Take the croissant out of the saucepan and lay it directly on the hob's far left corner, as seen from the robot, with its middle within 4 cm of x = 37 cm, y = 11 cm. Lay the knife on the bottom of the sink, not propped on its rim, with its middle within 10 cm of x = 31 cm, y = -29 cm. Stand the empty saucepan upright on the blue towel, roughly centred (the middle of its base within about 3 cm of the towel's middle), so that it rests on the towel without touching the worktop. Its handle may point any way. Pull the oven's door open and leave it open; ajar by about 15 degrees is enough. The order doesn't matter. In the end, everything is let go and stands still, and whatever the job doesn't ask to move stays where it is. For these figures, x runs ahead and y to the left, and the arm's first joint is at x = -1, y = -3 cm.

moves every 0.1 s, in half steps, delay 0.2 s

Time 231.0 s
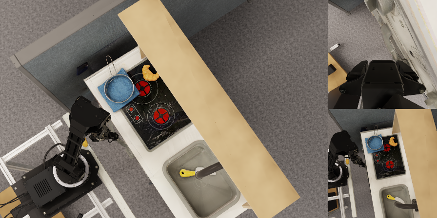C581 R450941295506600503400506493056

R505518498501470492500
R507518499501470492500
R508518501504470491500
R504514500502484494500
R505512498499492497500
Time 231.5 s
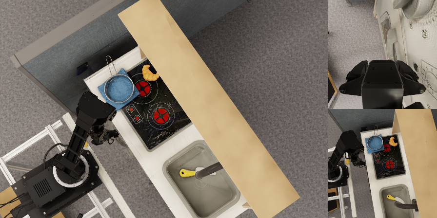C581 R452945296512599510409515462056

R508512501500488494500
R510512502503486493500
R509512499502488494500
R508510501502492496500
R510510502502492494500
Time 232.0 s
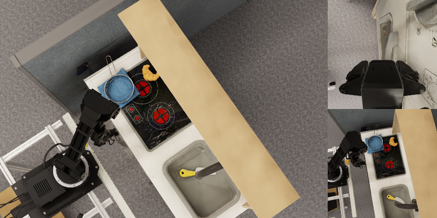C581 R453948297516598514416521450056

R509506504502496496500
R506504502
R506502502
R506502502
R506502502
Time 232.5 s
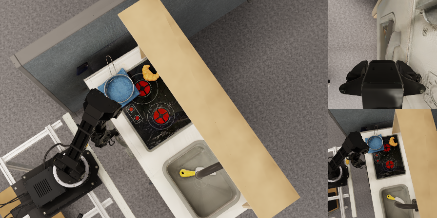C581 R453949296517597514419522445056

R507502503
R506500502
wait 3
R500506500
R498512499
R496512498
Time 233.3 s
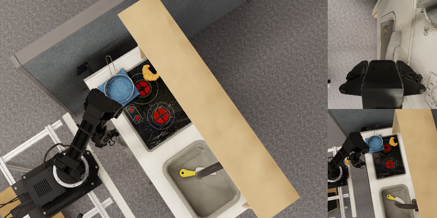C581 R453950296517598514419522446056

R496512498
R498514499
R499516502
R497514501
R499514502
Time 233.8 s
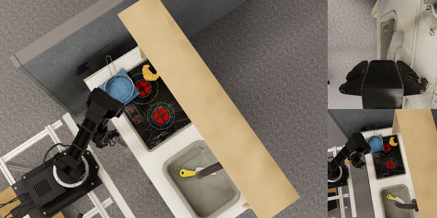C581 R454952296517597514419522446056

R499514502
R497514501
R499514502
R500500500
R500500500
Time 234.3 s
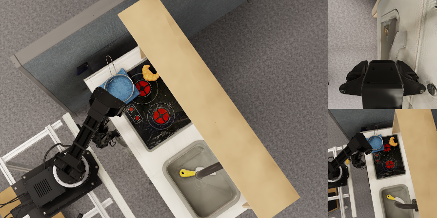C581 R454955296518597515419523446055

R499502502
R498500499
R498498499
R496496500
R496496500
R493496497
R493496495
R493496495
R488496493
R486494492497498503500
R481492490495502507491
R475490487492504508491
R474490489492504508484
R474490489494508508488
R473492487493512510485
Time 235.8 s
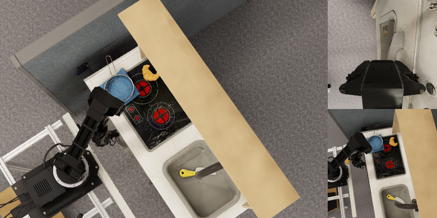C581 R453955297517597515417523450045

R475494487493512510490
R477492488494510508489
R479490489495508507493
R481474488494502504500
R484460487494498504500
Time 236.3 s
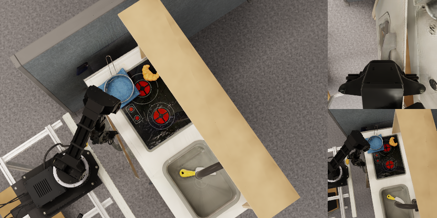C581 R450953297514598512409517462023

R489444489
R493436491
R500450489499498502511
R505470489500500500511
R508486482497504501518
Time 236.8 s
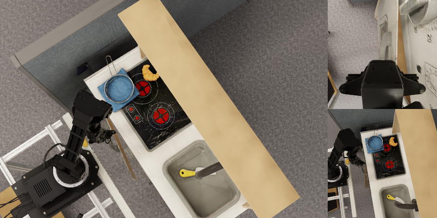C581 R449942296512599510408515463023

R510494482497502503513
R508502482496502505517
R508506486498504506511
R499522487498506506508
R493536486495510507500
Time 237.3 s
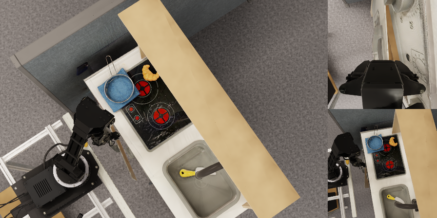C581 R453940294513599510407515468051

R484536491494518508500
R482526497496526509500
R475512503497526507500
R472504504495530507500
R471502503494530508500
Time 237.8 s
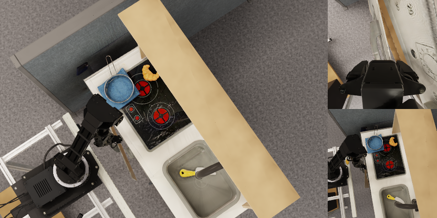C581 R453946293509599506401510486056

R472500504494532508500
R472500504492528508500
R475500503493524506500
R478498500496518505500
R479498498496516505500
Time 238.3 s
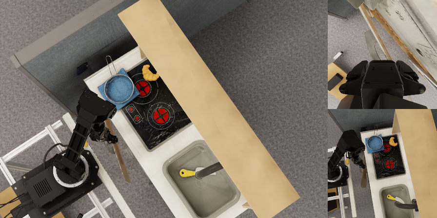C581 R449947295505600502402505518056

R478498500494520504500
R480498500494514504500
R485498500497508503500
R487498499497508503500
R488498497
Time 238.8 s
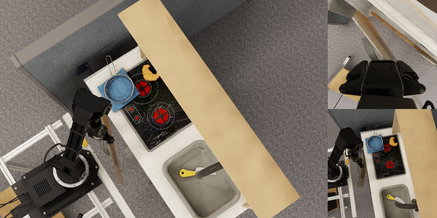C581 R446947296502600499407503535056

R491498496
R492498494
R492498494
R492498494
R492498494
R493498495
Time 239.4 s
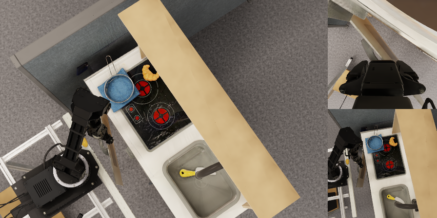C581 R445947296502600498409502541056

R495498496
hold
hold
hold
R500488500
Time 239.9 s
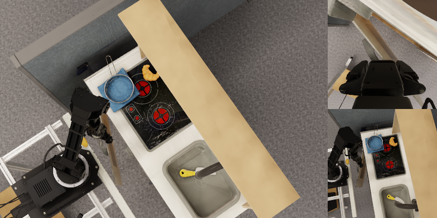C581 R445947296502600498408502540056

R500476500
R503446503
R503420503
R511402511
R514396513505500498500
R514394513506500496500
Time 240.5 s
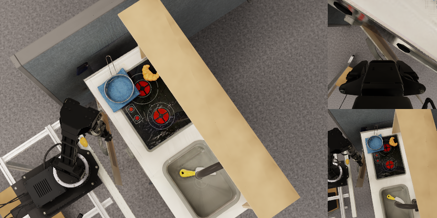C581 R445935298501600497409502540056

R512396512506502496500
R512402512508502497500
R513406510508500497500
R512432512506502496500
R510458508505502498500
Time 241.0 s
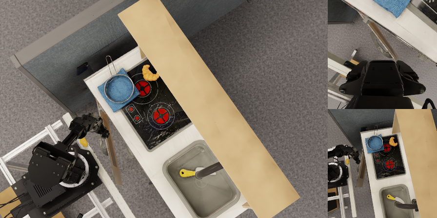C581 R446909297500600495408502539056

R507480503
R507492503
R504498502
R504498502
R504498502
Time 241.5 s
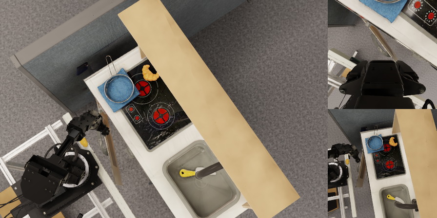C581 R447902298501600497408502540056

hold
hold
hold
hold
hold
hold
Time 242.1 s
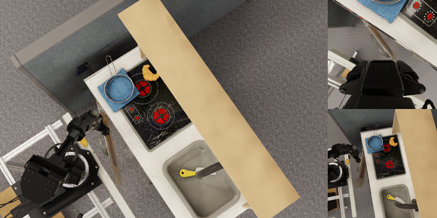C581 R447902298501600497408502540056

hold
hold
hold
hold
hold
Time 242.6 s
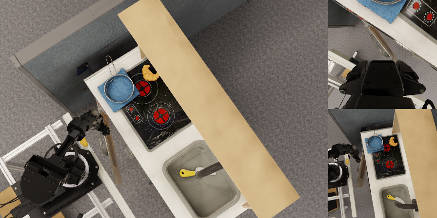C581 R447902298501600497408502540056

hold
hold
hold
hold
hold
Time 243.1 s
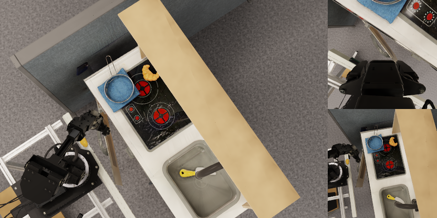C581 R447902298501600497408502540056

done
